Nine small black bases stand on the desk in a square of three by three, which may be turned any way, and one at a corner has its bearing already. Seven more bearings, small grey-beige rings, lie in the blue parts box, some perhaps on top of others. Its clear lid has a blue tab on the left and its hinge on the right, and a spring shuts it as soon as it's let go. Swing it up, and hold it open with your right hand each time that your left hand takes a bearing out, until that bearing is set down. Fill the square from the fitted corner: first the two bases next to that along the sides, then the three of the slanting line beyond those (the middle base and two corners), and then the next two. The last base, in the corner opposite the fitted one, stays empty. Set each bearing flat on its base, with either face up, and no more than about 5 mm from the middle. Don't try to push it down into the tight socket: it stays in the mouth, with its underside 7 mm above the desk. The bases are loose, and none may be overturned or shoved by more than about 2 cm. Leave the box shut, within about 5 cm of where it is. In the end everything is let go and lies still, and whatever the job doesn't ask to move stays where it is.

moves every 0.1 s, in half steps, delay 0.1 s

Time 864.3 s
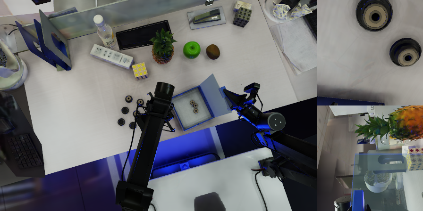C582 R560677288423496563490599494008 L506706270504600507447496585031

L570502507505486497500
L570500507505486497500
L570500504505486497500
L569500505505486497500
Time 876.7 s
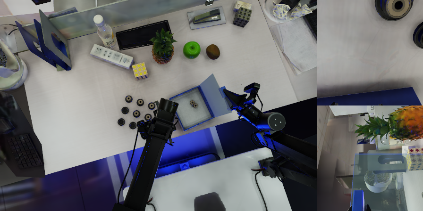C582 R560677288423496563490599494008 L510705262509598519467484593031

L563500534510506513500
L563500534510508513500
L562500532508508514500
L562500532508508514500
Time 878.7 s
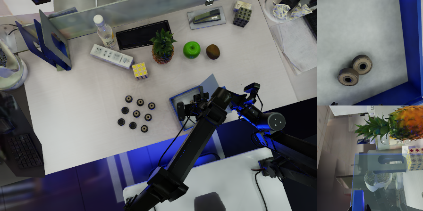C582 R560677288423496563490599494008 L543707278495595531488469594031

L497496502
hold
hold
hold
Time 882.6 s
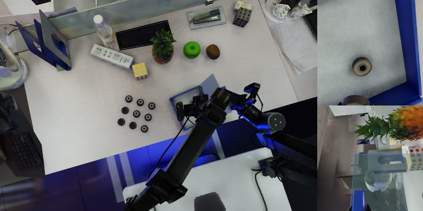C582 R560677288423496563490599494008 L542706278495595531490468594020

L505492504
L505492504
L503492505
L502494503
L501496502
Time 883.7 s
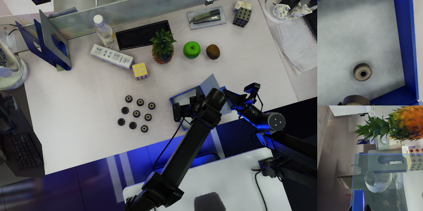C582 R560677288423496563490599494008 L537705277497595531487469594020

L431508495491500489490
L436508492491502489490
L436506495491502489490
L434506496492500491490
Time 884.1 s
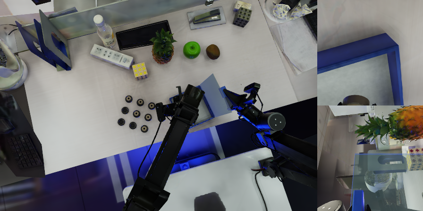C582 R560677288423496563490599494008 L523706277503597526483475595020

L433508494492500491490
L434508491491502489490
L435508493491502489490
L435508493491502489490
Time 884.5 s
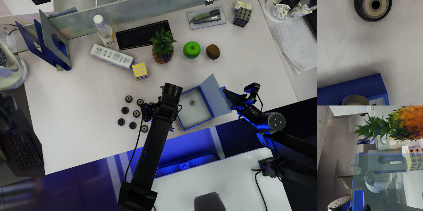C582 R560677288423496563490599494008 L509706276508597521480481596021

L434508491491500489490
L434508489489502490490
L434510489489502490490
L433510487489502490490
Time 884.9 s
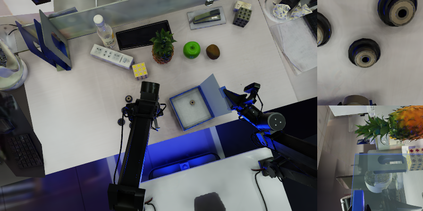C582 R560677288423496563490599494008 L494707276514598517477487596021

L436510488489502490490
L436510488488502488490
L436512488488500488490
L438514486488500488490
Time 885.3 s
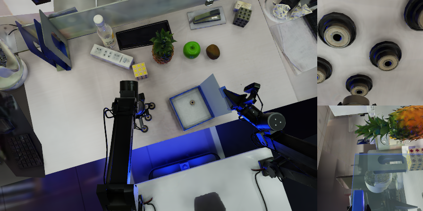C582 R560677288423496563490599494008 L483707275519597513476492597021

L436514488488502488490
L442512489490502487490
L463510490492502491490
L473516491494502494490
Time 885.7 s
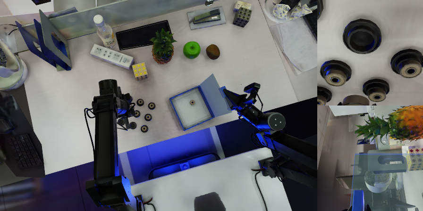C582 R560677288423496563490599494008 L469708274524597509473498596021

L479522492495504496490
L477526493497502495490
L481520495
L490522495
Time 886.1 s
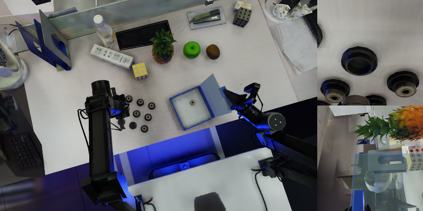C582 R560677288423496563490599494008 L465710273525596508474499597021

L494524494
L497524495
L497522495
L497522495
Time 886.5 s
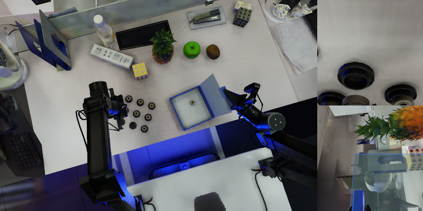C582 R560677288423496563490599494008 L464713273525596508475499597021

L494524494
L497520495
L501514495
L504510495
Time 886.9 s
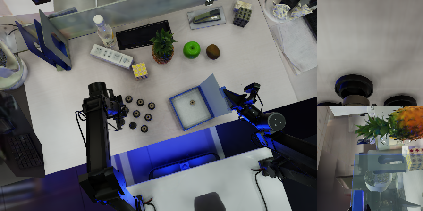C582 R560677288423496563490599494008 L462715273525596508474499597021

L504510495
L504510495
L503508493
L502506496
L501504497
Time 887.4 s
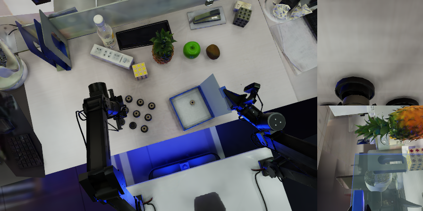C582 R560677288423496563490599494008 L463716273526596507475499597021

hold
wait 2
L499504498
L499508498
L499506498500500500514
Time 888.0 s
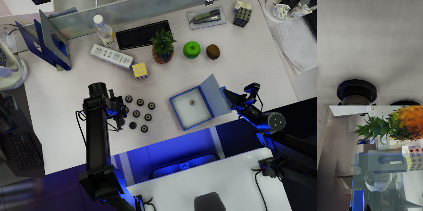C582 R560677288423496563490599494008 L463717272527596506475501597021

L500502500500500500511
L500488500500500500507
L500476500
L526452505501498502500
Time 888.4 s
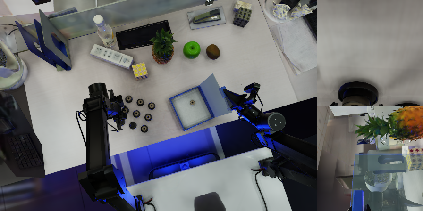C582 R560677288423496563490599494008 L463716272527596506475501597031

L555432509
L572440510500496504500
L575462508499494503500
L570484507498492504500
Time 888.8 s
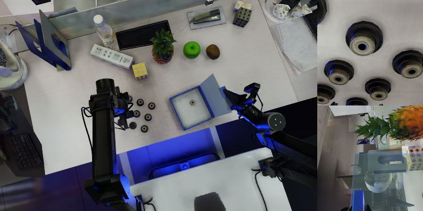C582 R560677288423496563490599494008 L474707273527596506474501597031

L569492509500492504500
L568494512500492504500
L569494514502492503500
L569496514502492503500
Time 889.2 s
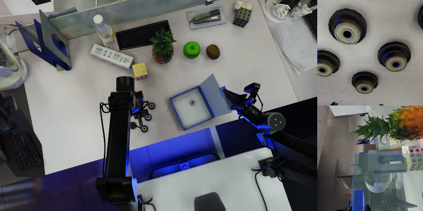C582 R560677288423496563490599494008 L488706275525597506472502596031

L569498514502492503500
L569500514500492504500
L569502514500492504500
L571502513500492504500
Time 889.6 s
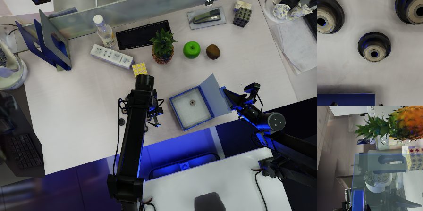C582 R560677288423496563490599494008 L500706276524597506470501595031

L571502513500492504500
L571500513500492504500
L570502511499494503500
L569502509499494503500
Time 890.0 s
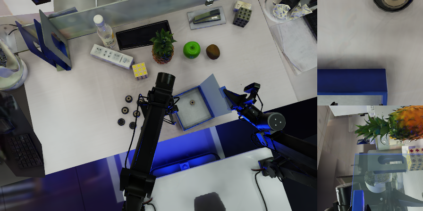C582 R560677288423496563490599494008 L517706279522597507467501595031

L569502509500492504500
L542500507500494504500
L536500506499494503500
L539500507499494503500
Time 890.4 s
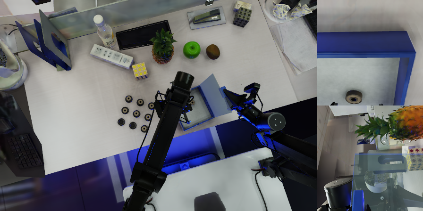C582 R560677288423496563490599494008 L527707279520598507466501594031

L538500509501494502500
L529500501
L521500504
L520498506501496502500
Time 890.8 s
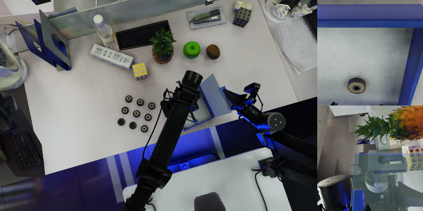C582 R560677288423496563490599494008 L533707280520598507464501593031

L522500505
L520500502
L515500502500498504500
L514498503
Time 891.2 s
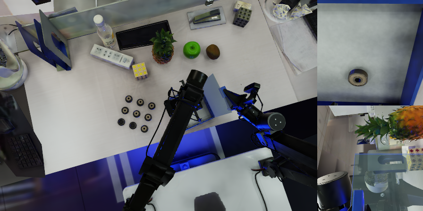C582 R560677288423496563490599494008 L536707281520598507464501593031

L514500501
L514500501
L508500502
L504498502
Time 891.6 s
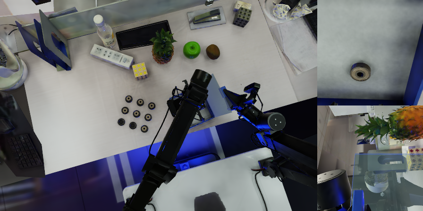C582 R560677288423496563490599494008 L539707281519598507463501593031

hold
hold
hold
hold
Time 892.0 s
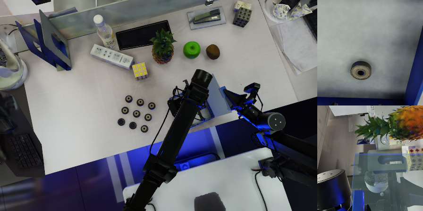C582 R560677288423496563490599494008 L539707281518598507463501593031

hold
hold
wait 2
L498516501
L498530501
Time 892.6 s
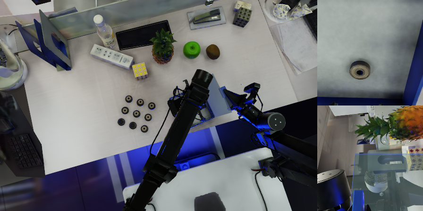C582 R560677288423496563490599494008 L539708281518598507463500593031

L498538501
L500534504
L500526504
L499520505
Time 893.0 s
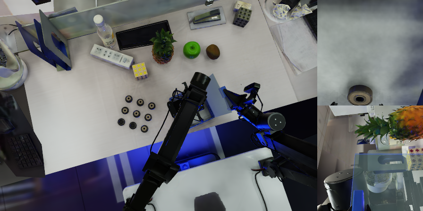C582 R560677288423496563490599494008 L539716281517598506463501593031

L499512505
L498504504
L498500504502498499480
L498500501502498499480
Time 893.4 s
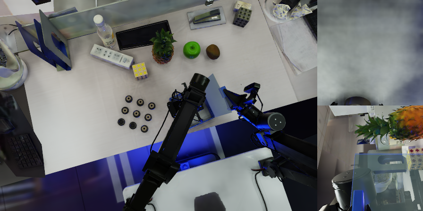C582 R560677288423496563490599494008 L539718282518598508462500593023

L499500498499500498489
L499500498499500498491
L499486498499500498491
L499472498499500498491
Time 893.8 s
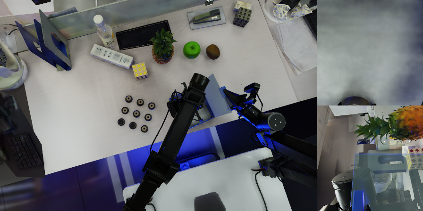C582 R560677288423496563490599494008 L539717281518598507462500593020

L499440498
L500414500
L499438498
L499478494
